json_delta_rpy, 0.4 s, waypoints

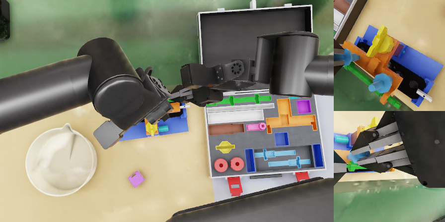R 340 -9 133, 6 70 -71, 100 -8 0, 0. L 322 33 156, 9 -22 -97, 90 43 -2, 10. Camera 190 50 904, 15 -3 -99, -22 -98 0

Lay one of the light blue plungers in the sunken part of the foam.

{"right": {"position": {"x": -0.3, "y": -0.3, "z": -0.5}, "rotation": {"roll": -0.2, "pitch": 0.1, "yaw": 0.0}}, "left": {"position": {"x": 2.3, "y": -1.4, "z": 54.7}, "rotation": {"roll": 0.0, "pitch": -0.5, "yaw": 0.0}, "grip": 0.04}}
